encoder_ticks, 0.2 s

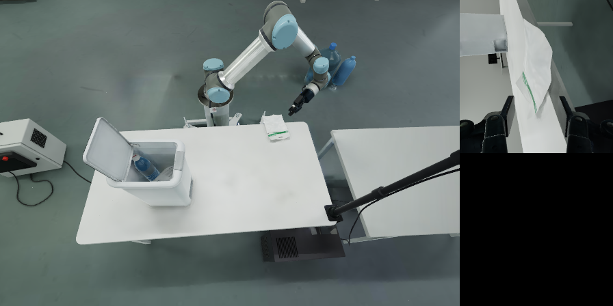R joints 214 -135 -87 -118 58 -98, -16 499 38, 88 -38 -30, -26 15 -95, 49. Camera 851 481 959, -44 -19 -88, -41 91 1
4488,512,1062,704,2712,932,49

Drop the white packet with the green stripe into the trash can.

4562,409,1058,601,2687,1021,50
